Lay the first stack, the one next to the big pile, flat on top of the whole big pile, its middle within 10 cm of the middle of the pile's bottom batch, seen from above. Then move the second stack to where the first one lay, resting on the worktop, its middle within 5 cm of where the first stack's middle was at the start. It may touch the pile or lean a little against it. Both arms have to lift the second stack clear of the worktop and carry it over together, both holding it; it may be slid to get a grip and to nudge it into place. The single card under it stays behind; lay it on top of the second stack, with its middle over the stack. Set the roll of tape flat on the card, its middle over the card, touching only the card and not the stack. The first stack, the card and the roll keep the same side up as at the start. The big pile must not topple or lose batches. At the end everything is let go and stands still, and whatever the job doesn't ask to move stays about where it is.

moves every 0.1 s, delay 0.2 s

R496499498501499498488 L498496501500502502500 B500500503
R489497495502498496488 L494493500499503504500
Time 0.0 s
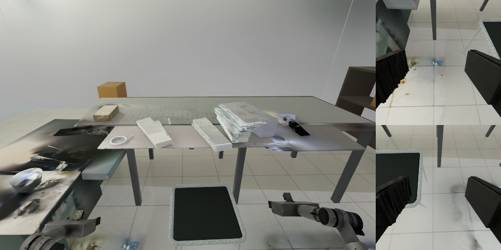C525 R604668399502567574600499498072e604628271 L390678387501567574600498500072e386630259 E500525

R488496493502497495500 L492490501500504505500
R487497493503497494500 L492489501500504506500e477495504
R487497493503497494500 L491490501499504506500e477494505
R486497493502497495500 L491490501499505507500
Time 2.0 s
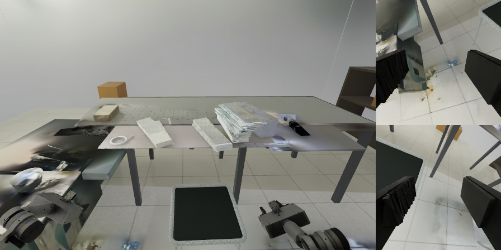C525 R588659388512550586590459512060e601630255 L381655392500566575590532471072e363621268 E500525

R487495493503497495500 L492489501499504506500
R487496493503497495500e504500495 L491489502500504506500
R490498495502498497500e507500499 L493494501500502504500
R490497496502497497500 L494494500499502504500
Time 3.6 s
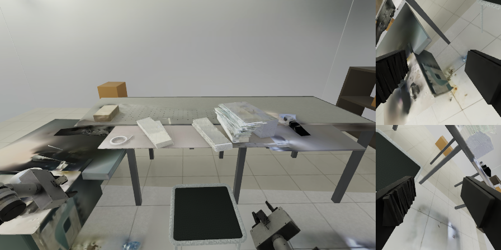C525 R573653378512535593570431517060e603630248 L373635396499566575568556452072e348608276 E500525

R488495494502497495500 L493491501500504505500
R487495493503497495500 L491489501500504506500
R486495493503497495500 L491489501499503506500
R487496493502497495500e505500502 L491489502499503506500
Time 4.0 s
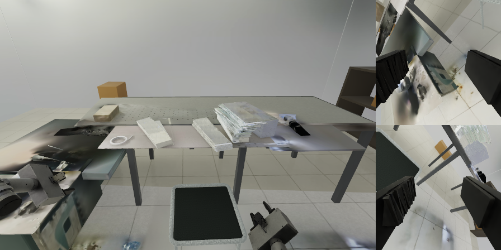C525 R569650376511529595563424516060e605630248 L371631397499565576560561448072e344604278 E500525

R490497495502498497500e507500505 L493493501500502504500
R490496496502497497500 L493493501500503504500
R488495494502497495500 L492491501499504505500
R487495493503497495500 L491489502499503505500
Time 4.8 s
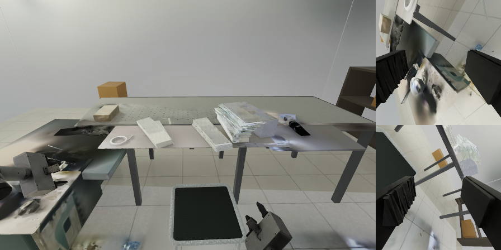C525 R562646372508521597550415515060e607630247 L367622399499565576545568442072e338596281 E500525

R488495495503497495500 L492490502500503505500
R487495493503496495500 L492488502500504506500
R487495493502496495500 L491490501499503506500
R487495493503497495500 L491489502500503506500
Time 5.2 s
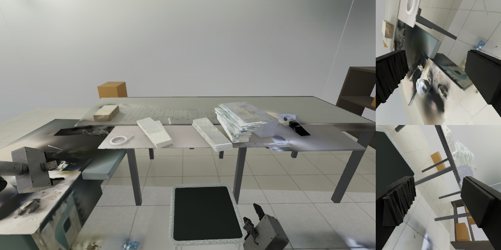C525 R559646369506519598543411514060e608630247 L365617400499565576538571440072e336592282 E500525

R490497495502498497500 L493493501500502504500
R490497495501498497500 L493494501499502504500
R488495493502497495500e503500504 L492491502499504505500
R487495493503496495500e504500505 L491488502500504505500
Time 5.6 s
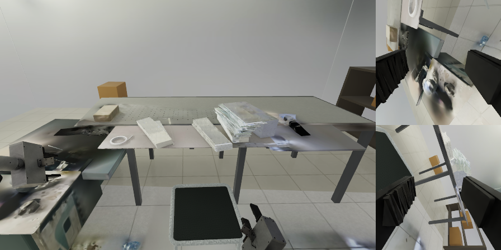C525 R556644368504515599536408513060e608630247 L363613400499565576530573439072e333588283 E500525

R486495493503496495500 L491489501500503506500
R487495493503497495500 L491489502499503506500
R490496495502498497500 L493493501499502504500
R490496495502498497500 L493492501500502504500
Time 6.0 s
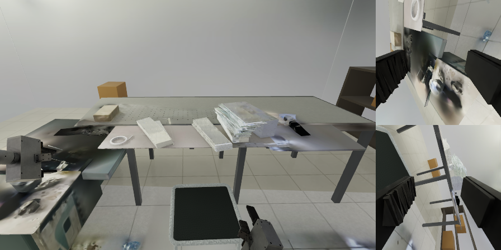C525 R552642365501511599527404510060e609630248 L361607402499564577519575437072e331583284 E500525

R488495493503497495500 L492491501500503505500
R487495492503496495500 L491490502500503505500
R487496493502497495500e503500505 L492492502499503505500
R489496494502498496500e502501505 L493493501499502504500
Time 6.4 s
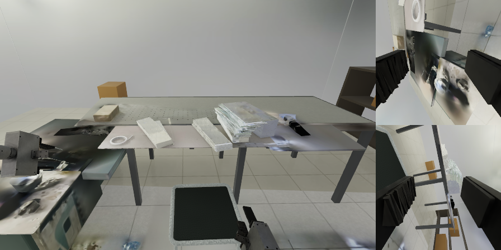C525 R549640363498507600520402508060e609630248 L359604402499564577511576437072e330580285 E500525

R490495496502497497500 L494494501500501503500
R491497495501497497500 L494497500500501502500
R491497495501498498500 L495499499499501502500
R491496495502498498500 L495499499
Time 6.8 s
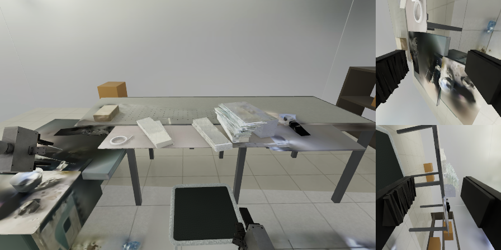C525 R546639361495506600512401506060e610630249 L358600403499564577506577437072e329577285 E500525

R492497496502498498500 L495499500
R492498496501498498500 L496500500500500502500
R493497496501498498500 L496500500
R493497497 L496500499
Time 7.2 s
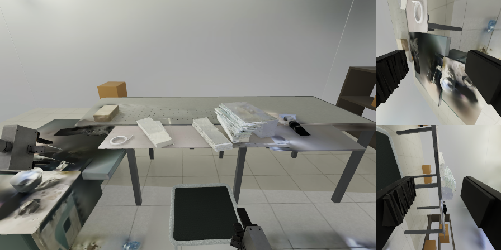C525 R544638359493504600508400504060e610630249 L358599403499564577504577437072e328576285 E500525

R494498497501499499500 L496500499
R494498497501499498500 L496500499499500501500
R493498497 L496500500
R494498497501498499500 L496500500
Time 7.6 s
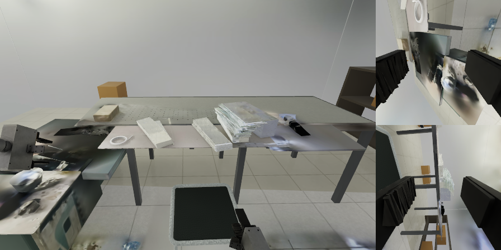C525 R542638359492502600505400503060e610630249 L358599403499564577503577436072e328575285 E500525

R494498497e503500505 L496501499
R494498496501499499500 L496502499
R493497497501499499500 L497502499
R493497497501498499500 L497502499
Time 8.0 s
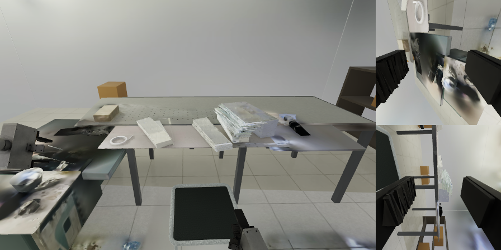C525 R541637357491501600502400502060e611630249 L357598404499563577502577437072e328575285 E500525

R493497497501498499500 L497502499
R494498497 L496502499
R496499498 L496502499
R496499498 L498501499
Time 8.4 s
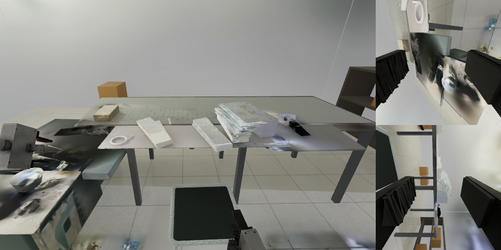C525 R540637357490501599500400501060e611630250 L357598404499563577502577437072e328575286 E500525

R497499498 L498501500
R497499499 L498501500
R497499499 L498501499
R497499499 L498501499
R497499499 L498501500
R497499499 L498501500
R496499498 L498501499
R496499498 L498502499
R497500499 L498502500
R497500499 L498501500
R497499499 L498501499
R497499499 L498501499 B505501498
R497499499 L498501499 B509502497
R496499498 L498501500 B514503497
R496499498 L498501500 B517504497
L498501499 B518505497
L498501499 B519505496
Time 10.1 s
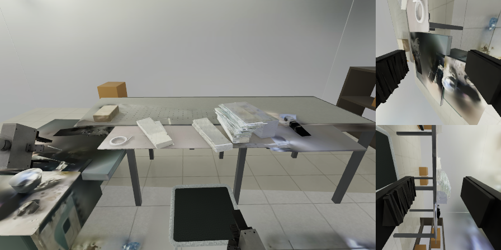C525 R540637358488501599500400501060e613631251 L358599403498564577503577437072e330575284 E500525

L498501500 B519505496
L498501500 B519505496
L498501499 B519505496
L498502499 B518505496
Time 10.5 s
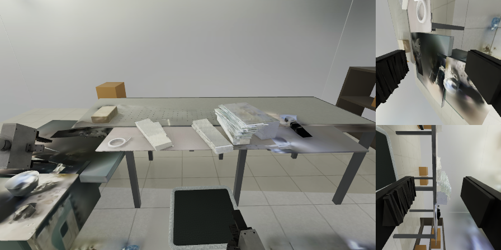C525 R539639357489501599500400501060e610633250 L357601404499564577503577437072e328577285 E500525

L498502499 B518505496
L498501500 B518505496
L498501500 B518505496
L498501499 B518505496
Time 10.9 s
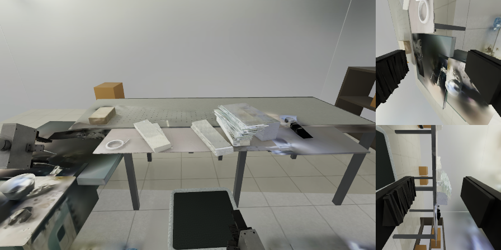C525 R539641356490501599500400501060e610635249 L357603404499564577502577436072e327579285 E500525

L498501499 B519506496
L498501500 B519506496
L498501500 B519506496
L498501499 B519505496
